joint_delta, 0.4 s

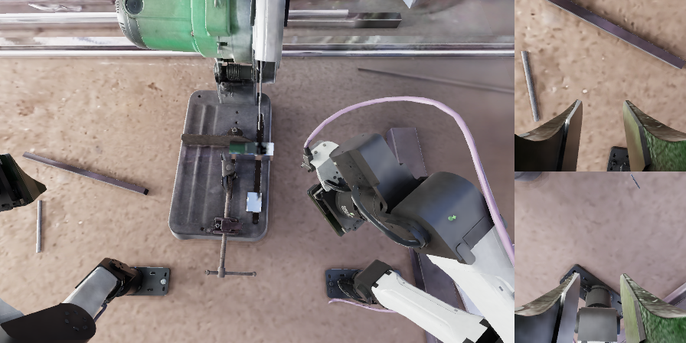R joints 38 66 78 -80 -1 -2, 154 -183 225, 28 25 -93, 65 -76 -1, 36. L joints 50 66 71 -65 23 33, 197 464 216, 60 10 -79, 17 -99 1, 37. Camera 56 -31 738, 33 1 -94, 1 -100 -1

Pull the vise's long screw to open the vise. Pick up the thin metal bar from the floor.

R661512470539540570499 L617486431562602599499
